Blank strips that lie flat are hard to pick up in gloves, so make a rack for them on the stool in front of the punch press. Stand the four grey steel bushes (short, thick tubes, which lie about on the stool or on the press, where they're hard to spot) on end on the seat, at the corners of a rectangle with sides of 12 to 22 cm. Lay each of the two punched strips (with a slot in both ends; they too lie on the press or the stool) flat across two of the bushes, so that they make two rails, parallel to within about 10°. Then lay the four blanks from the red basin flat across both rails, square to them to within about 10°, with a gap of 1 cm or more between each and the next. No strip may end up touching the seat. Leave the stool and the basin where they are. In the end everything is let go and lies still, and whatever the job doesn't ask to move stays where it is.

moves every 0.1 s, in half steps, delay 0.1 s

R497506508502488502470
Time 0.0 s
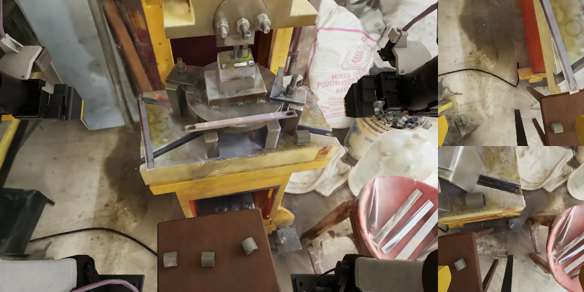C555 R571591333495589545600504504094 L414587333505587549600499492094

R496512515502476502470
R491516525505462505485
R487518534509450507500
R481520537511442507500
R477520536513438508500
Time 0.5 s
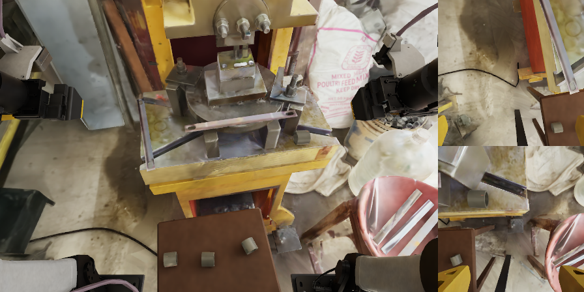C555 R571596336485589543598506521064 L414587333505587549600499492094

R475518536513436508500
R475520536515436510500
R475520536518436512500
R474522534518436512500
R474522534520436513500
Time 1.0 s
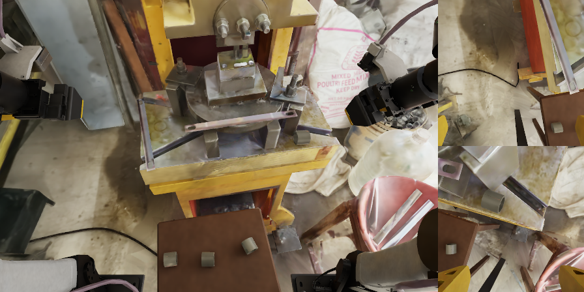C555 R569602341468587538586510550064 L414587333505587549600499492094

R474522534520436513500
R476520532522438513500
R476516532524438513500
R480510533526438511500
R483504537528438510500
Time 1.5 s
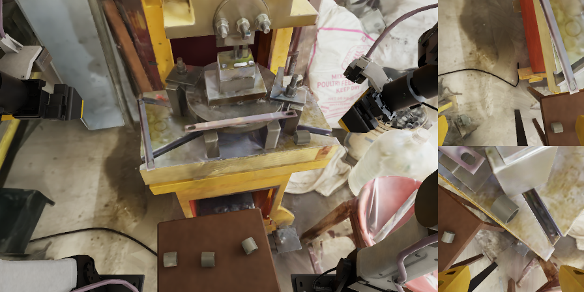C555 R566610346449582526562514577064 L414587333505587549600499492094

R485502540532440510500
R485504540534440510500
R483508539534442510500
R483512537532442510500
R476520530528442514500
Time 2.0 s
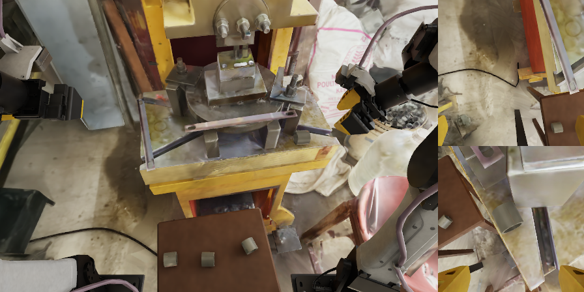C555 R564616350438577513531509595064 L414587333505587549600499492094

R469526526526444515500
R471516522524458513500
R468510517522472511500
R469502510515482510500
R469506506512488511500
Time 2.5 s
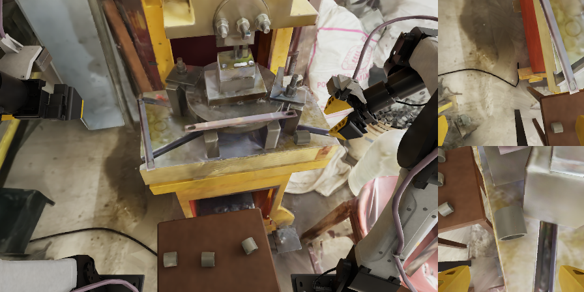C555 R560623352431573500504504600064 L414587333505587549600499492094

R470512504505492509500
R472510504505494509500
R475506506505496509500
R474506504505496509500
R476506503505496509500
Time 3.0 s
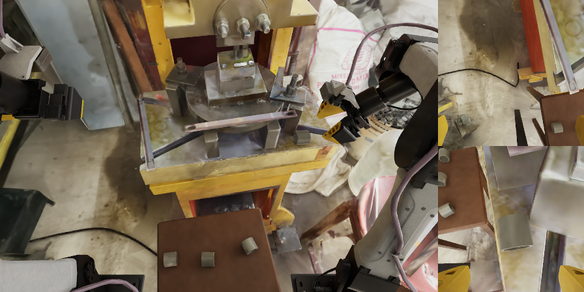C555 R558626351430571498501504600064 L414587333505587549600499492094

R476504503505496507500
R479496507505496507500
R483492506505496507500
R485492510507498507500
R487492510507498507500
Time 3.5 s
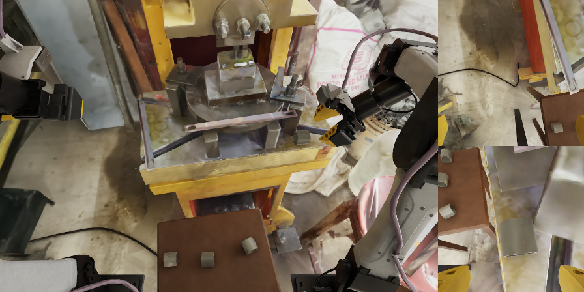C555 R556628350429571496500505600064 L414587333505587549600499492094

R487492510507498507500
R487492510507498507500
R489492508507498505500
R493494505
R497496505
hold
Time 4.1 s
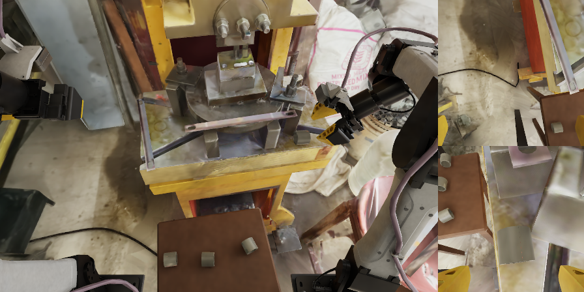C555 R554627351427569497499503600064 L414587333505587549600499492094

hold
hold
R500506502
R500512502500502500500
R498514500
R495516495496504501500
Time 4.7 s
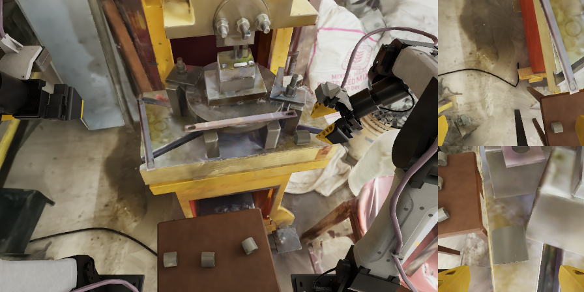C555 R554628352427569499499500600064 L414587333505587549600499492094

R493518495
R493516493494504501500
R491512493496504501500
R491512493
R491508493496504501500
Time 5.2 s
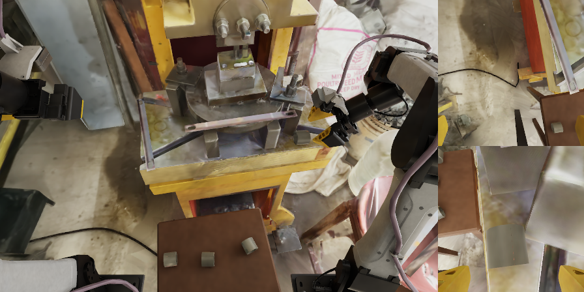C555 R553632353427569500499499600064 L414587333505587549600499491094

R491506493
R491506493
R491506491
R491504491
R489504493
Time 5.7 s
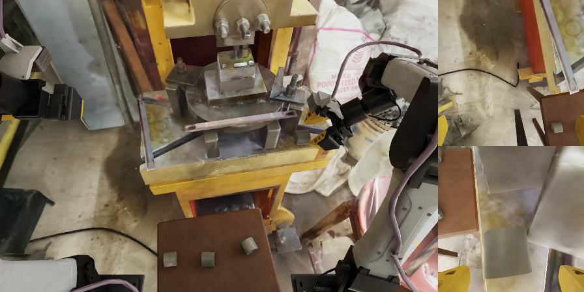C555 R552635353427569499499500600064 L414587333505587549600499491094

R491502493
R491502493
R491504493
R491502493
R491504491
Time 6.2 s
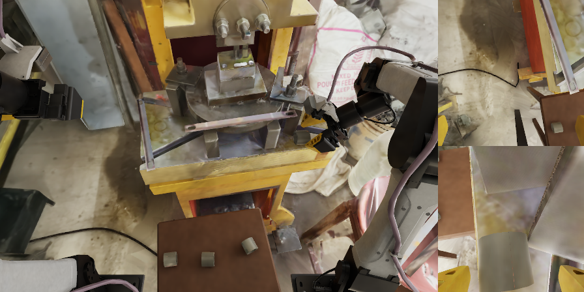C555 R550637353427568500500500600064 L414587333505587549600499491094

R490508489495502497500
R490510489493502495500
R492510487493500493500
R496510486491500493500
R498512484491500491500
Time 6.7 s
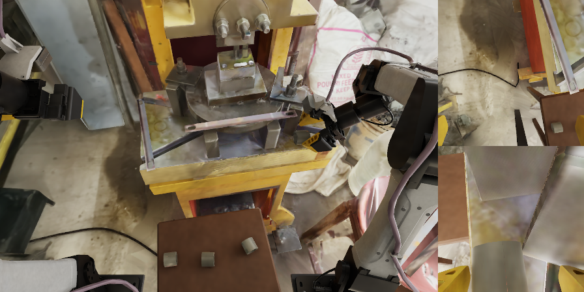C555 R548637354425566502501498600064 L414587333505587549600499491094

R500512484491500491500
R500512484491500491500
R500512484493500491500
R500512486493500491500
R500512486493498491500
R500512486493498493500
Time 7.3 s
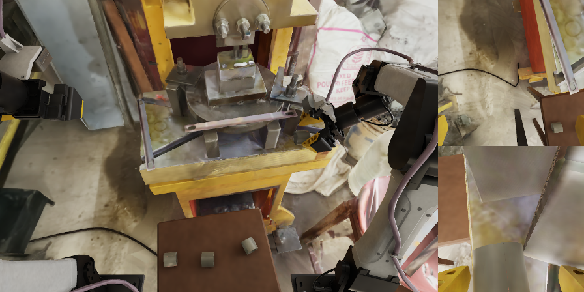C555 R548637354425566502502499600064 L414587333505587549600499491094

R500512488495498493460
R501512490495498493460
R501512496499498492460
R505512503499498494462
R504510501497500494462
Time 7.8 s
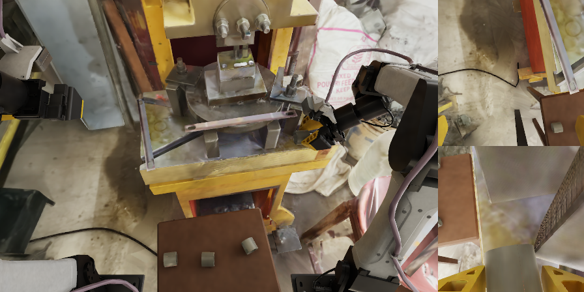C555 R548637352426567500501500600039 L414587333505587549600499491094

R504510501497500494462
R504510501
R504510501
R505510503
R505510503
R505510503
R505510503
R503510504
R505510503
R520480495497500492490
R535450489497498490490
R526450468499496476490
R513458464510494468490
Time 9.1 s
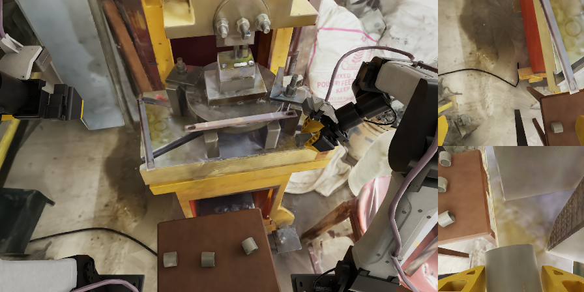C555 R550635348430571494499507600039 L414587333505587549600499491094

R497476446511494462490
R479492436509496460490
R477512435505500461490
R479522434501504462490
R479526436501506464490
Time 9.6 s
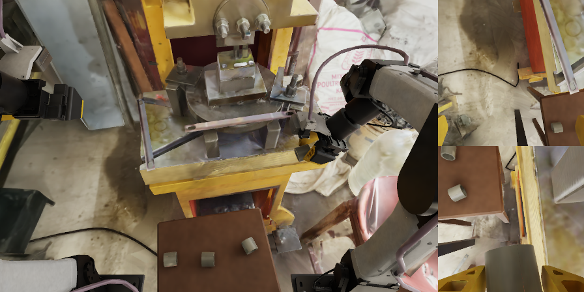C555 R546636335450586493491503600039 L414587333505587549600499491094

R478526440501506464490
R474528443501506466490
R472530445501506466490
R473528449502508467490
R473530453502508467490
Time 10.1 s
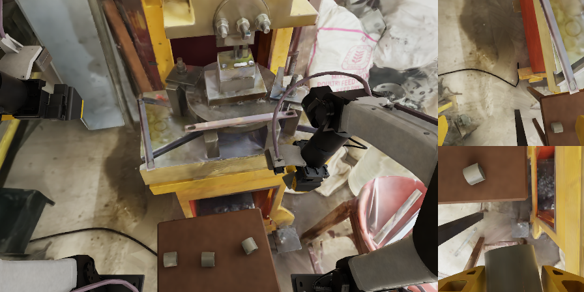C555 R539644321474596491486506599039 L414587333505587549600499491094

R472532455504508467490
R472534455504508467490
R474536455506510469490
R474538459508510471490
R474542457508510471490
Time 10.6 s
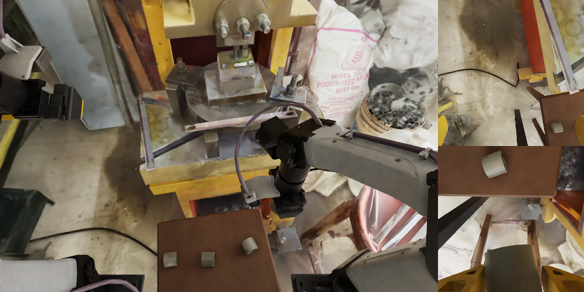C555 R531653308498600491482508598039 L414587333505587549600499491094

R476546455506510469490
R477550453506510469490
R479550452506510469490
R477548451508510473490
R477548449508510473490
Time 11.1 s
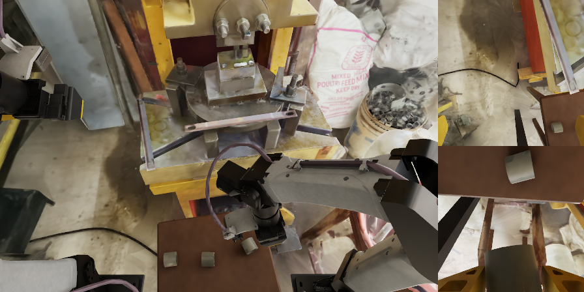C555 R526662296520598495479509597039 L414587333505587549600499491094

R479546446509510475490
R480548444509508475490
R478546444509508479490
R474544445509508481490
R473548449512508482490
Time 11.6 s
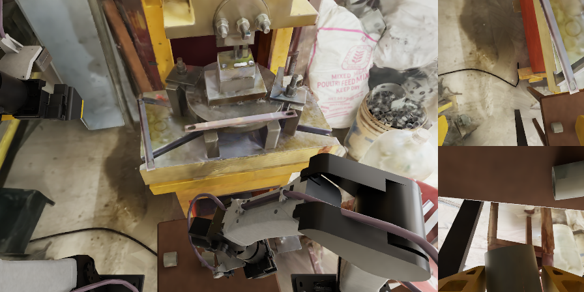C555 R525672282541591501477509597039 L414587333505587549600499491094

R471552451512508484490
R478552455510508486490
R482536468507508493490
R479536481506510499490
R478538489502510502490
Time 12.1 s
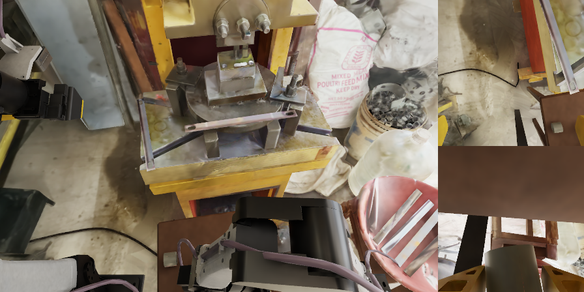C555 R524682273552585509475505597039 L414587333505587549600499491094

R483540492500508500490
R487534492500506500490
R485528494
R483524494
R485522496498506500490
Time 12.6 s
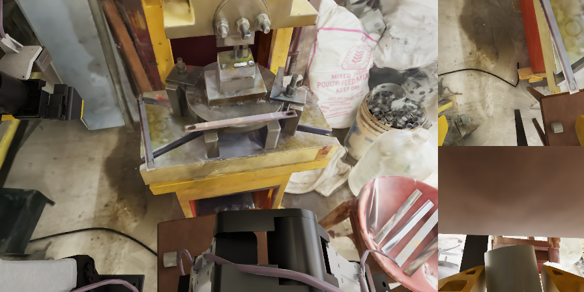C555 R524688271553584511476503597039 L414587333505587549600499491094

R485522494498506500490
R483524494
R483522494
R483516496496504501490
R486510498496504501490
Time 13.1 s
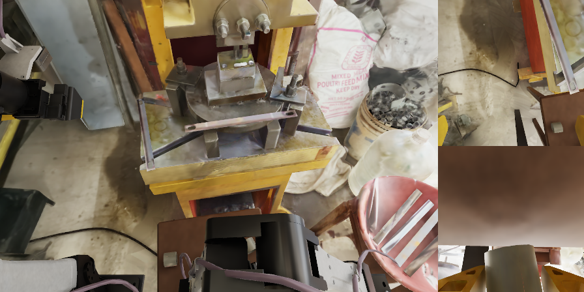C555 R524691271554584511476502597039 L414587333505587549600499491094

R484508498496504503490
R486506498496504503490
R486506498496504503490
R486506498496504503490
R490504499
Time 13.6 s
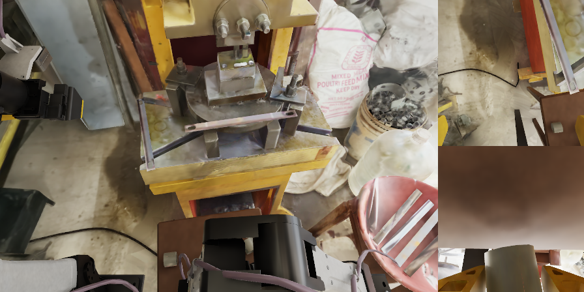C555 R523692271553584511476502597039 L414587333505587549600499491094

R496504499
hold
hold
hold
hold
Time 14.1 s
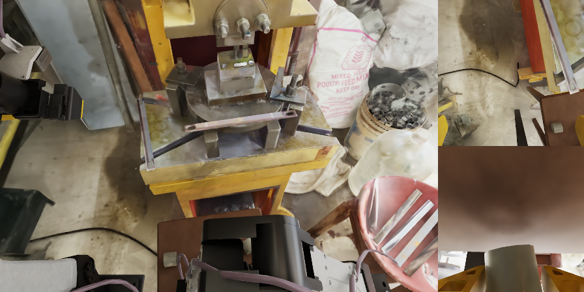C555 R522692270553584510477503597039 L414587333505587549600499491094

hold
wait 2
R498506502
R498512502
R498510502
R502510502
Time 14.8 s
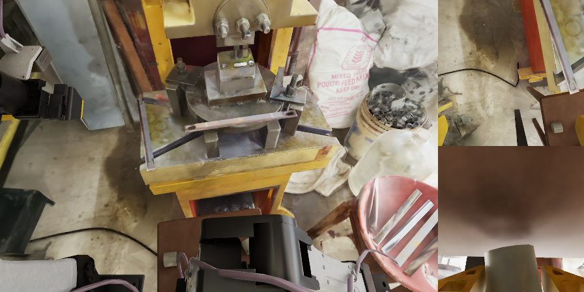C555 R521694270553584510478503597039 L414587333505587549600499491094

R500512500
R500512502
R502506502
R500500500
hold
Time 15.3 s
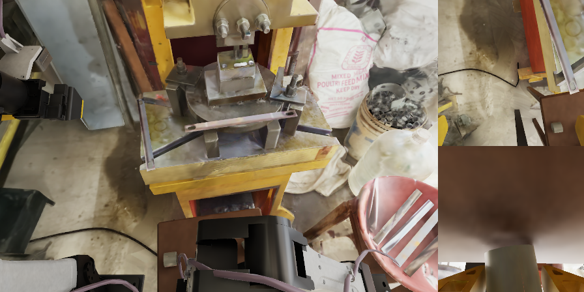C555 R521695270553584509478503598039 L414587333505587549600499491094

hold
hold
R500500500500500500526
R500500500500500500526
R500500500500500500522
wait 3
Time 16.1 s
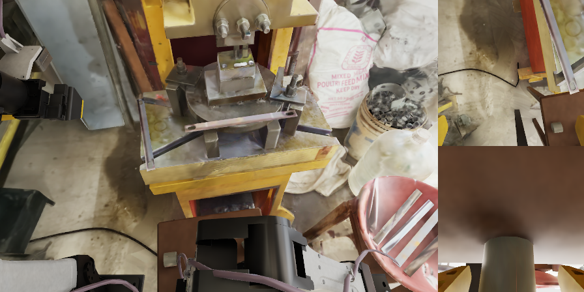C555 R521695270553585509478503598063 L414587333505587549600499491094

R490492501501500506500
R480486501501500510500
R474456500499500510500
R467428498499500510500
R462412515498506514500
R458418530496510519500
R469438557495518523500
R480456571493520525500
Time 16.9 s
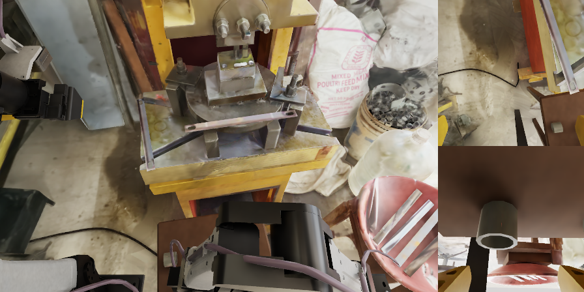C555 R517684273549587506483503599063 L414587333505587549600499491094

R486466577493518525500
R494480577493516521500
R504490576491514519500
R508496576488514518500
R474490558493508519500
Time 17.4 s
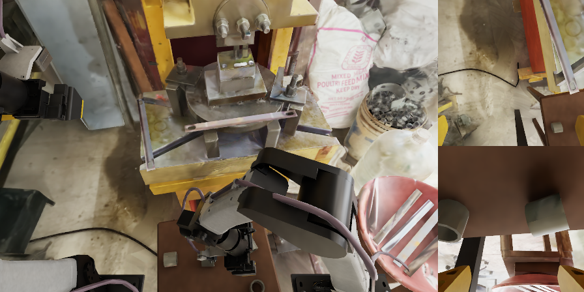C555 R517681289539592494502506600063 L414587333505587549600499491094

R435486541497502521500
R417486528501500520500
R423486500500498514500
R428484478501496508500
R421480466503496508500
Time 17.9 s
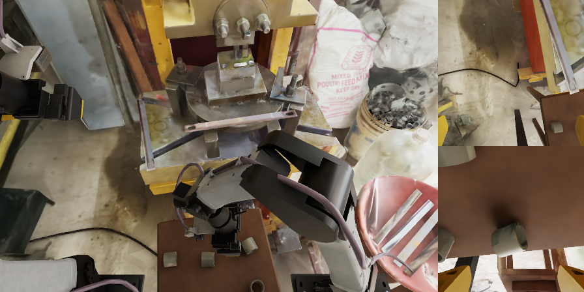C555 R505680298527596493505506600063 L414587333505587549600499491094

R418482459503498510500
R428488457503500508500
R442492458501502506500
R453494464501502506500
R472494476
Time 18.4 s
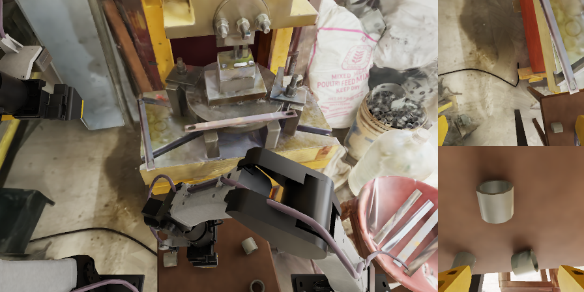C555 R490677291521598497500503600063 L414587333505587549600499491094

R483506482
R490516485
R490522485
R488520486
R486518488
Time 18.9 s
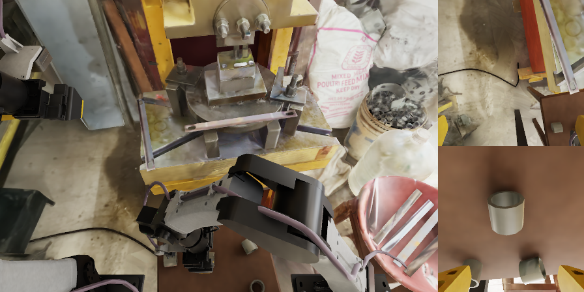C555 R488680289522598496501503600063 L414587333505587549600499491094

R488516487
R488516487
R488516487501500504500
R490510489
R495506491
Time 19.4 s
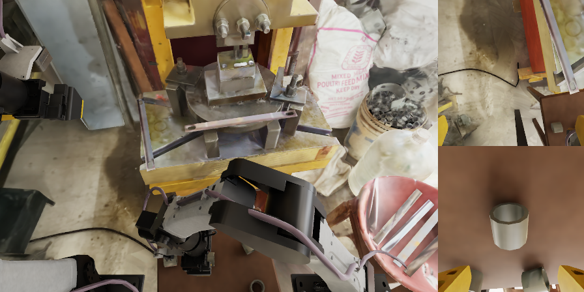C555 R486683288520598497501503600063 L414587333505587549600499491094

R501504490
R501504490
R501504490
R501504490
R503504492
R503502494
R506502497
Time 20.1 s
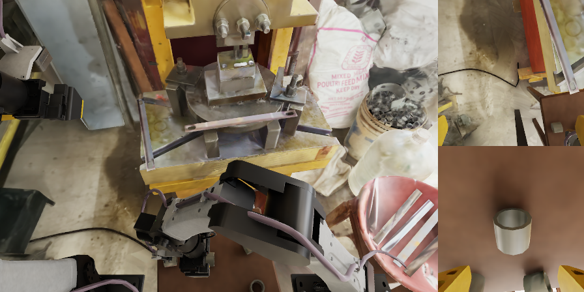C555 R485683287519598497501503600063 L414587333505587549600499491094

R506502497
R506502497
hold
hold
hold
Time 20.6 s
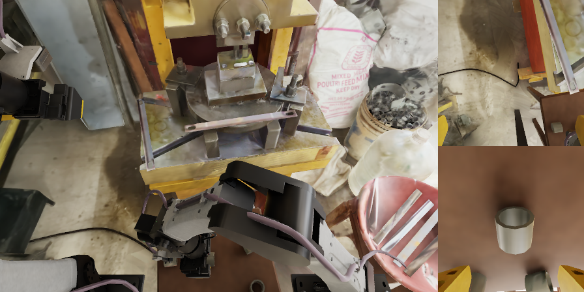C555 R486684287520598497501503600063 L414587333505587549600499491094

hold
R500506502
R500512502
R500514502
R502514502500498500500
R500514502
R500512502
R502514502
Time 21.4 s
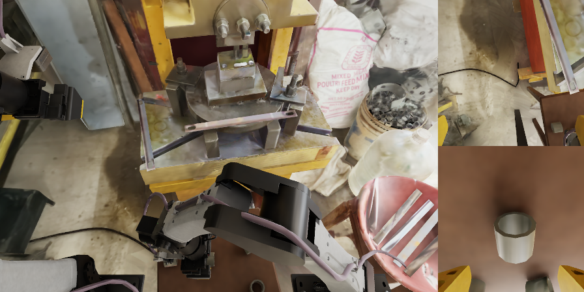C555 R486687287520598497501503600063 L414587333505587549600499491094

R503516504
R503514504
R503514504
R503514504
R503512504
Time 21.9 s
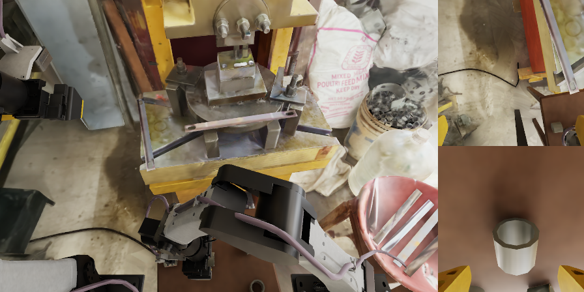C555 R486690287520598497501503600063 L414587333505587549600499491094

R505514503
R503514504
R503512504
R503514504
R503516504
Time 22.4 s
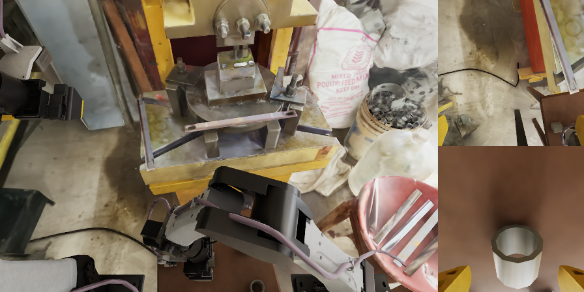C555 R487693286520598497501503600063 L414587333505587549600499491094

R503514506
R505514505
R503514506
R503512506
R505514505
